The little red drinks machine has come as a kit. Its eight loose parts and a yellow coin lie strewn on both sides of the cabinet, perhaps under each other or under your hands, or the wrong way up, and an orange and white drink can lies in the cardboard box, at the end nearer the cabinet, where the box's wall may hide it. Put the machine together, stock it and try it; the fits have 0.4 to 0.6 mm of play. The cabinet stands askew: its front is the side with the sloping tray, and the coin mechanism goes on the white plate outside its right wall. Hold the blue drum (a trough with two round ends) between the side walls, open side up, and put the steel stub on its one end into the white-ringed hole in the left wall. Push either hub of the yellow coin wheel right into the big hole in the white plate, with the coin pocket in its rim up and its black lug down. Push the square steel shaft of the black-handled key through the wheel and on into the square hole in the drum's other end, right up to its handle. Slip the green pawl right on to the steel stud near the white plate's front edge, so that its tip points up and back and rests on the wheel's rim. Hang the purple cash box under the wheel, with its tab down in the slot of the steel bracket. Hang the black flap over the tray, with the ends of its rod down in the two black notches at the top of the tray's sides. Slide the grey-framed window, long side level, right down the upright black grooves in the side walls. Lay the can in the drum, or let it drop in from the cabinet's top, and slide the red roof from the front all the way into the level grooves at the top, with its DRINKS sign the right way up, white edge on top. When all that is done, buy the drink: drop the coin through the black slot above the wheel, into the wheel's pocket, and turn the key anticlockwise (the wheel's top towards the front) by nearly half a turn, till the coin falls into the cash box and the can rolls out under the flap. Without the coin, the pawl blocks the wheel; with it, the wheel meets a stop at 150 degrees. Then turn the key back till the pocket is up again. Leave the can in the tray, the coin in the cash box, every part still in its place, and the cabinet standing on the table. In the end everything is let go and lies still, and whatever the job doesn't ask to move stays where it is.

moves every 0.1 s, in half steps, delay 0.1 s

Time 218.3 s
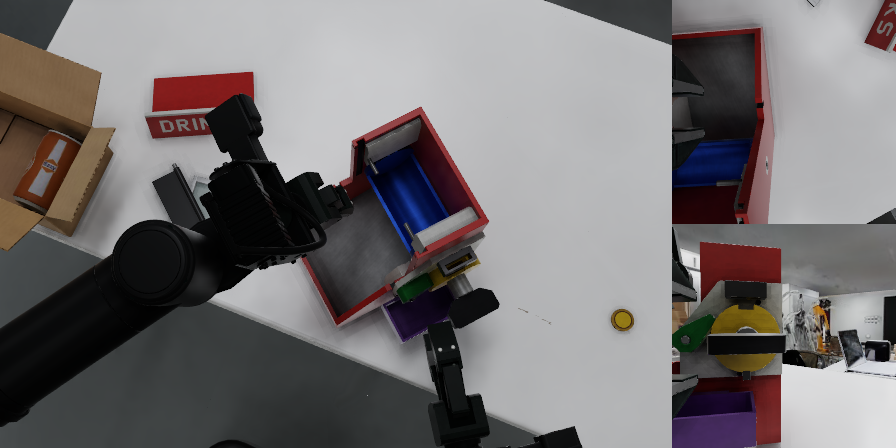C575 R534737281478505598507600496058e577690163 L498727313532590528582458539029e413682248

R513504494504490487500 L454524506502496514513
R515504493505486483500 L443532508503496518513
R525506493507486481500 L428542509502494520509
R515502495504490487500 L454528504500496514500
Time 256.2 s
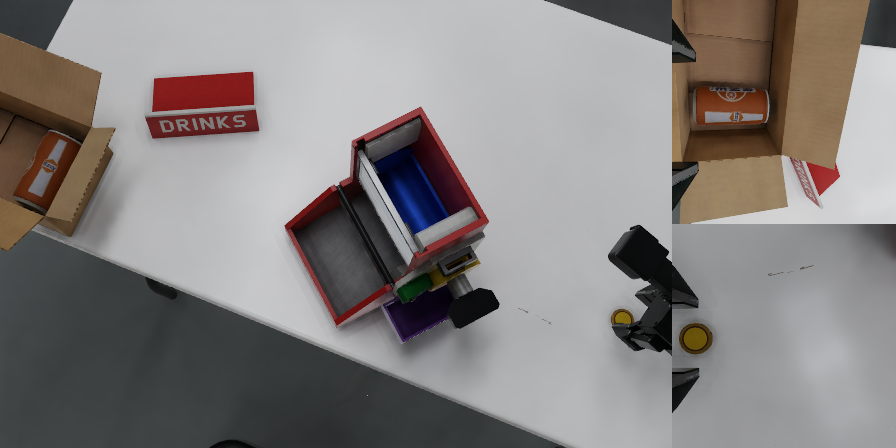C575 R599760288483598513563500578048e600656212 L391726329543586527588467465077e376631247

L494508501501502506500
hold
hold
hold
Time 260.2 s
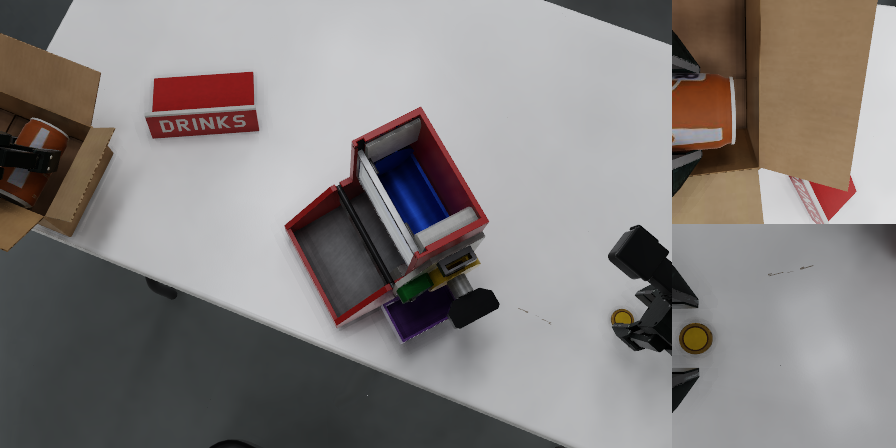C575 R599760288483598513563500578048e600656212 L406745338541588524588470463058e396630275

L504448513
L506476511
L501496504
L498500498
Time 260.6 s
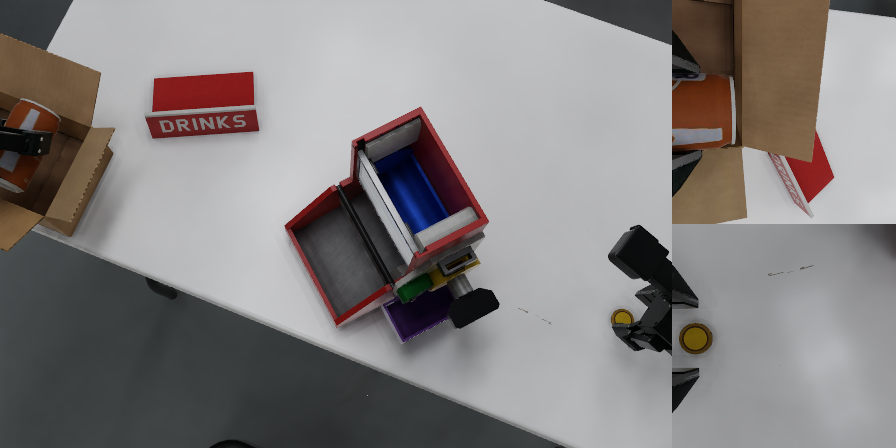C575 R599760288483598513563500578048e600656212 L407737339541587527588470464058e391624271

hold
hold
hold
hold
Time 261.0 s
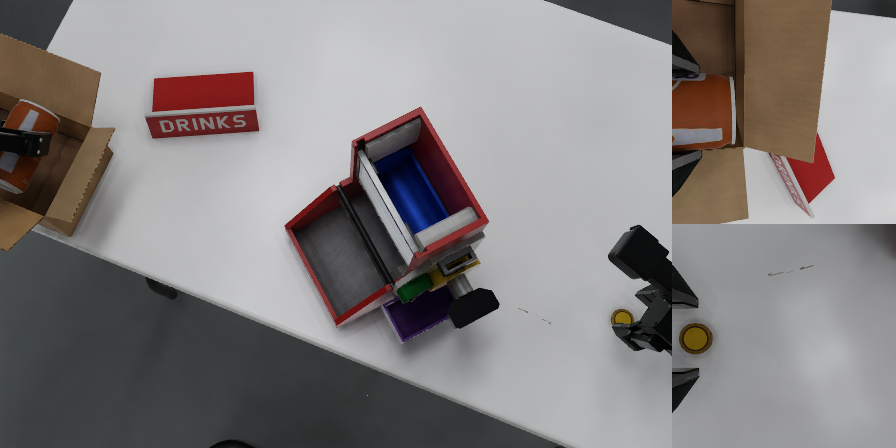C575 R599760288483598513563500578048e600656212 L407737339541587527588470464058e390624270

L504480497505508493490
L509462496508514488490
L520446500515518483490
L531438503519522480490
L541442503521526482490
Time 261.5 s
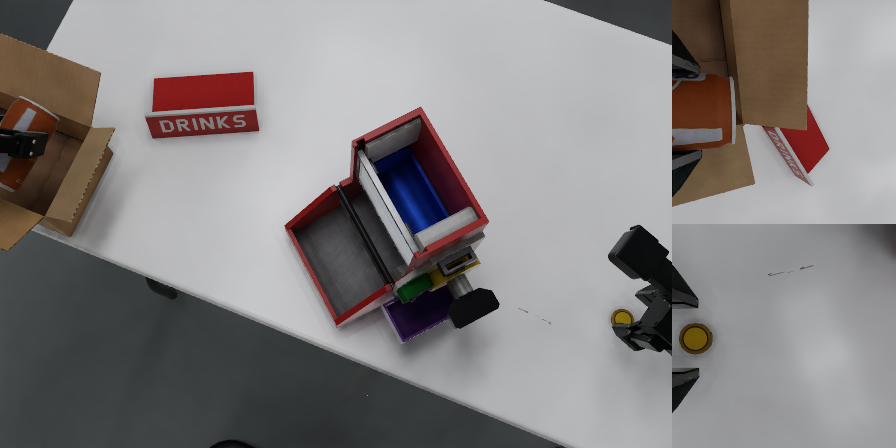C575 R599760288483598513563500578048e600656212 L409729338551582527580466451058e386624265

L549448503522528484490
L559454500522530486490
L560460497520530488490
L566464494520532488490
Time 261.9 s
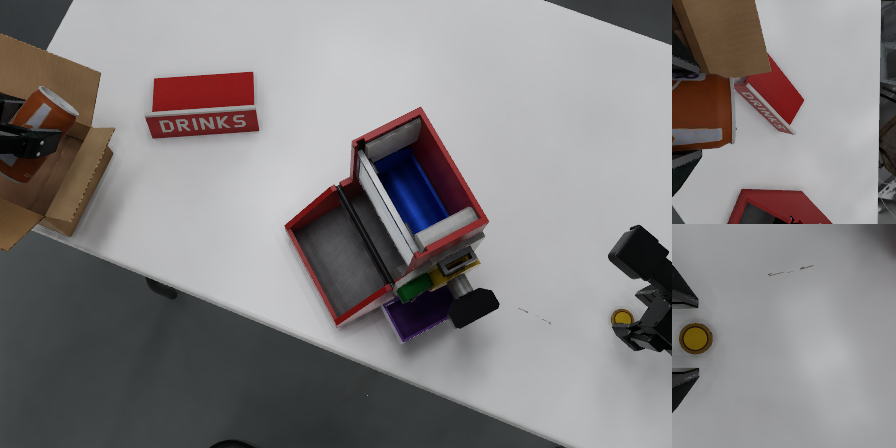C575 R599760288483598513563500578048e600656212 L420720337565572525562468428058e381626257

L566468492521532492490
L569474486519534495490
L572474483517534495490
L572478481518534497490
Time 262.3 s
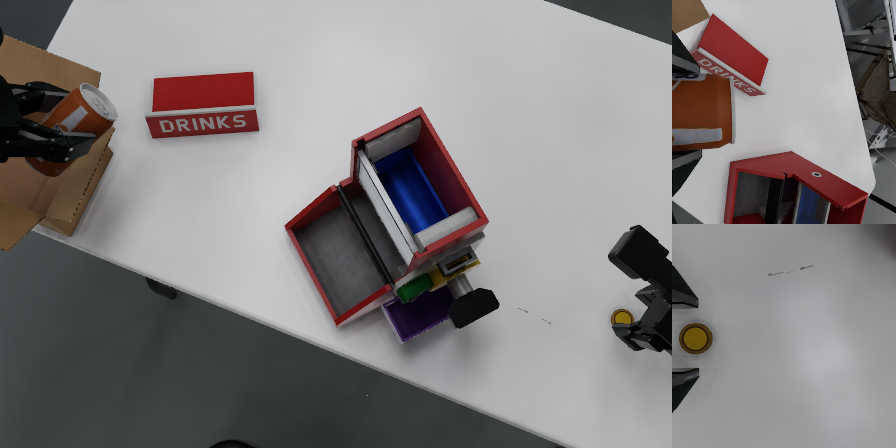C575 R599760288483598513563500578048e600656212 L434714335573565518542478412058e381626258

L571480479518534497490
L544490486510520500490
L544490486510520500490
L558484484514526498490
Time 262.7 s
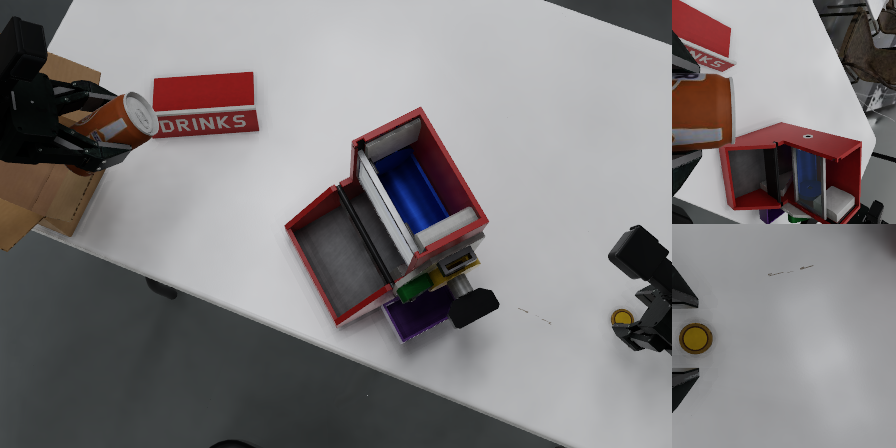C575 R599760288483598513563500578048e600656212 L445711332577563511525487404058e383623262

L549486487512522498490
L548490485512522500490
L560486483516526499490
L552484487512520498490
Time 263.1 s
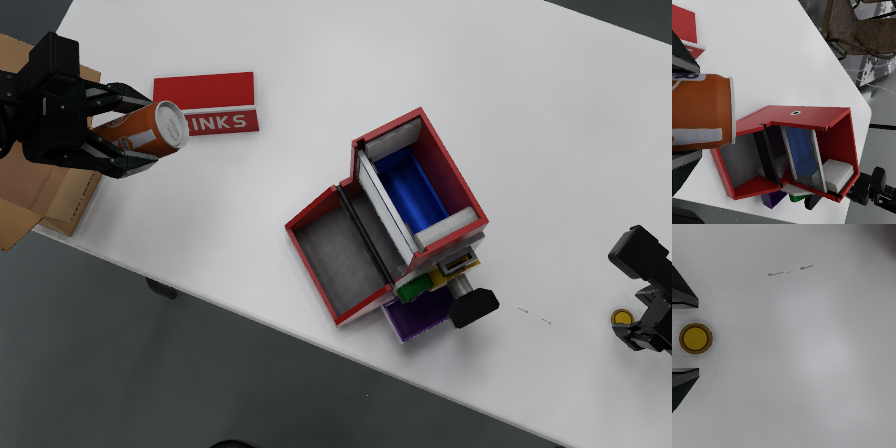C575 R599760288483598513563500578048e600656212 L456708328579561504508497400058e387621266

L550486487512520500490
L560486483516526499490
L554484486514522498490
L552488485512522500490
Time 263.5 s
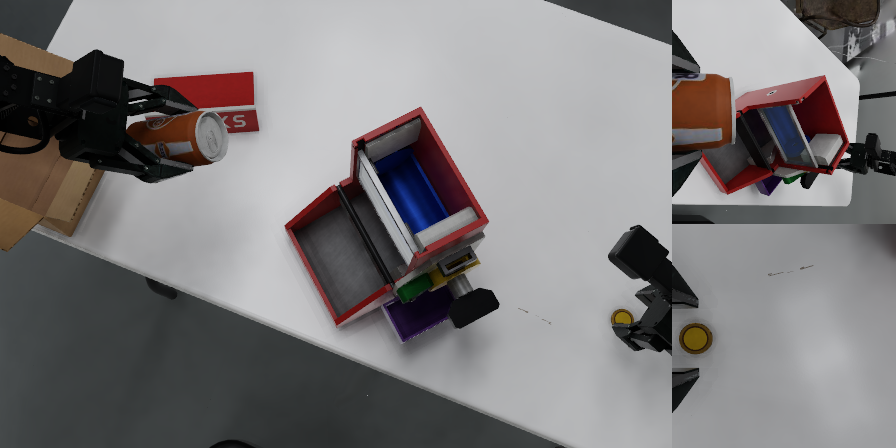C575 R599760288483598513563500578048e600656212 L466705326580560499493507400058e391619271

L562486481516526501490
L554482486514520498490
L554484486514520498490
L562488483518524501490
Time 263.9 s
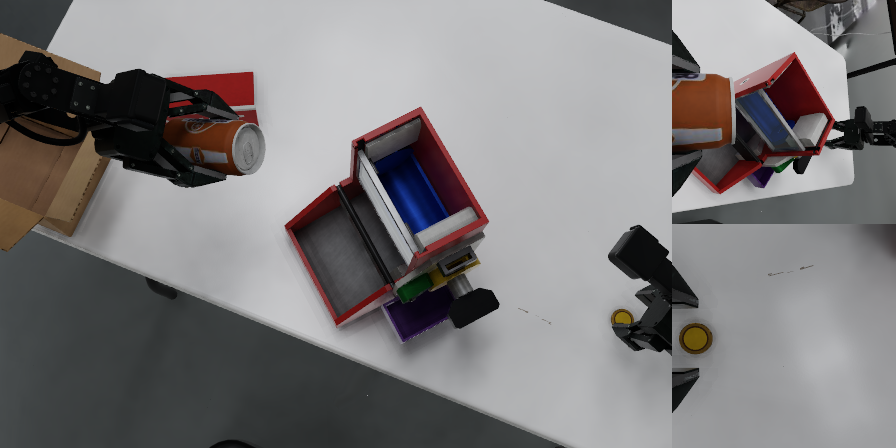C575 R599760288483598513563500578048e600656212 L474703323579561494480515403058e395617274

L556484484514520500490
L554484484514522500490
L562486483518526501490
L555486488514520500490
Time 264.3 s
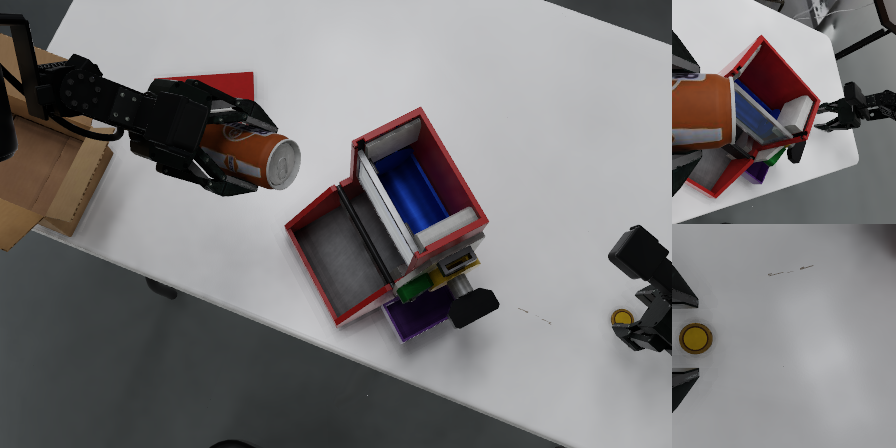C575 R599760288483598513563500578048e600656212 L487700320577563488463528411058e401614279

L554488486514520500490
L562490483519524503490
L554486486514520501490
L554488486516520501490e529492515
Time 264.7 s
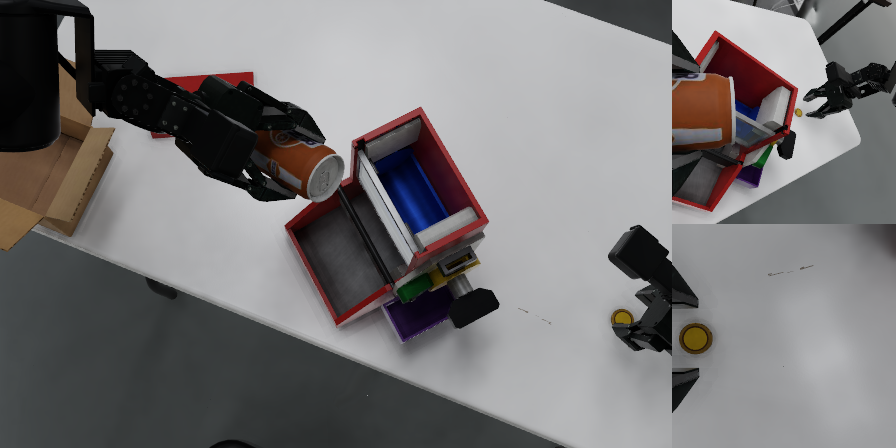C575 R599760288483598513563500578048e600656212 L496698317575565485452536420058e408612283

L563490487523524502490e540490519
L553488489514518501490
L553492489515518503490
L561498489523522506490
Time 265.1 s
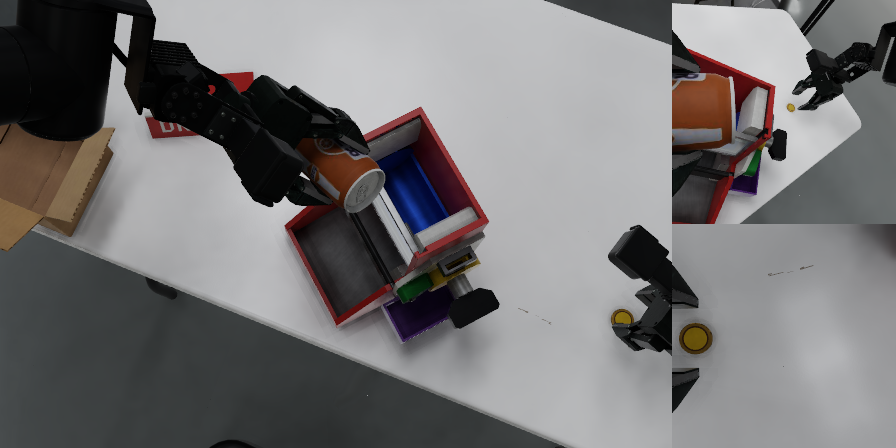C575 R599760288483598513563500578048e600656212 L506697315570569483440544433058e416609287

L575496489528528507490
L571502489526528512490
L563510499524522512490
L551516501521518513490
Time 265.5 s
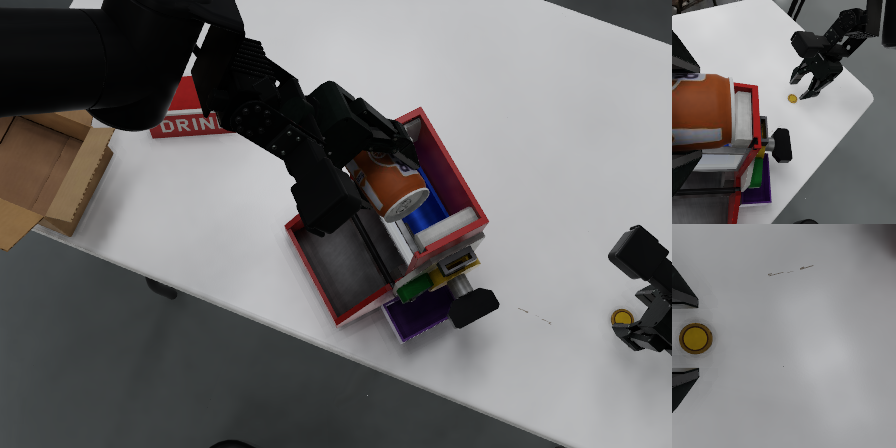C575 R599760288483598513563500578048e600656212 L518698314563576484428550452058e426607290

L529512501512510508490
L521514504505504503490
L518520511
L520520509
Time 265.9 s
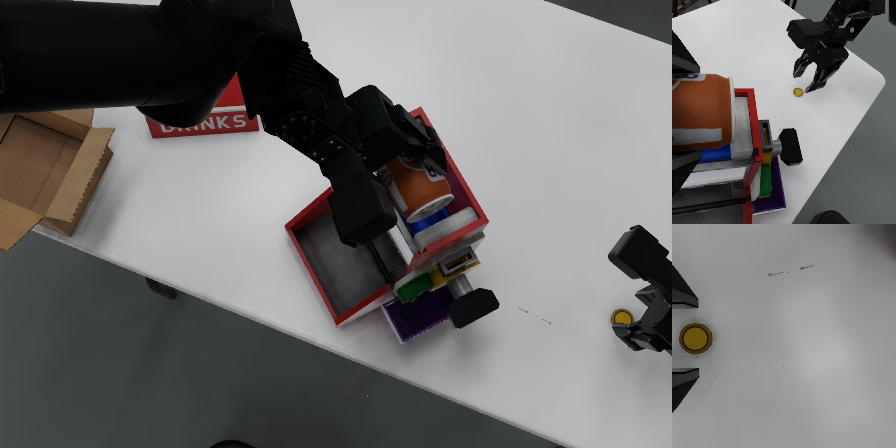C575 R599760288483598513563500578048e600656212 L524701315558580486423549460058e434606291

L517516503
L515512503
L511506502
L511506502
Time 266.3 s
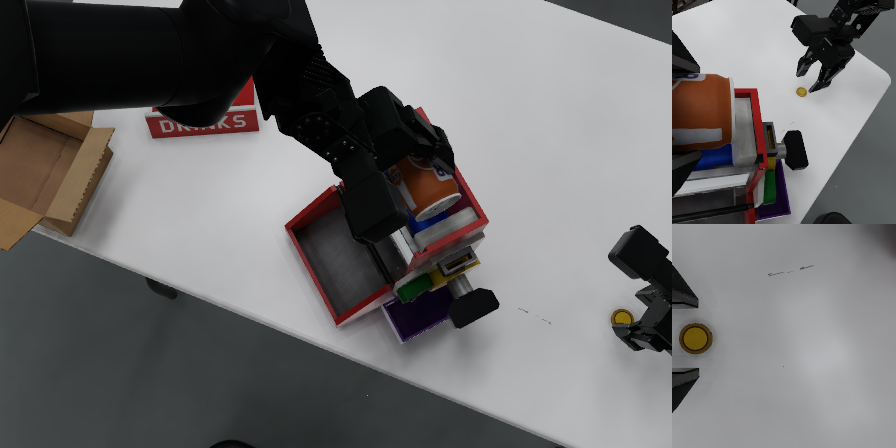C575 R599760288483598513563500578048e600656212 L526704316558580486423549460058e438609292

L513508502
L513510504
L513510504
L509504503
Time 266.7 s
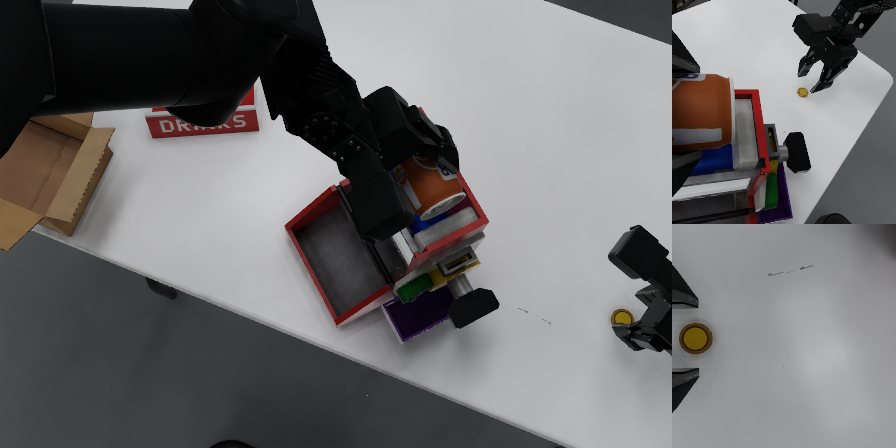C575 R599760288483598513563500578048e600656212 L528706317558580486423549460058e440610293

L506500499
L506498499
L506498499
L504498499
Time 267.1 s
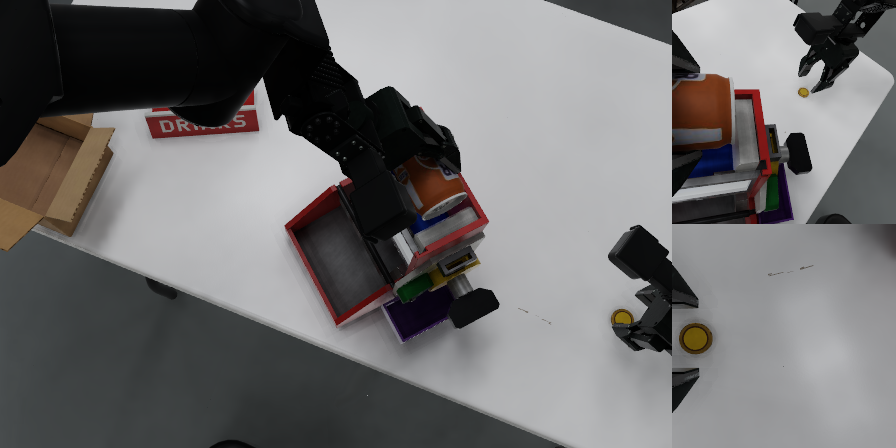C575 R599760288483598513563500578048e600656212 L528706317558580486423549460058e440611293

hold
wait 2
L502510500
L502522500
L500528500
